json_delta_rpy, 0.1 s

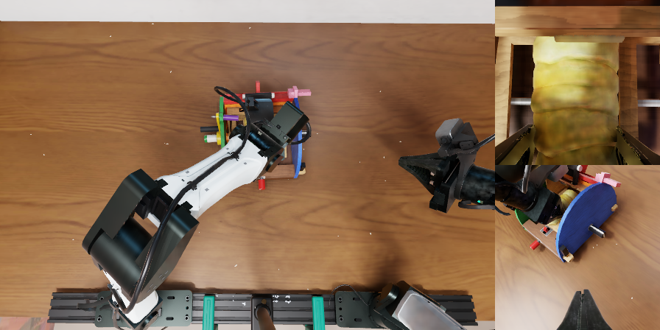R 255 -244 232, 50 69 -52, 72 -67 -20, 0. L 368 14 63, 50 5 -86, 7 -100 -2, 49. Camera 63 34 786, 32 0 -95, 1 -100 0

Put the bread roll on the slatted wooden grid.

{"left": {"position": {"x": 0.3, "y": -0.3, "z": 0.4}, "grip": 0.48}}
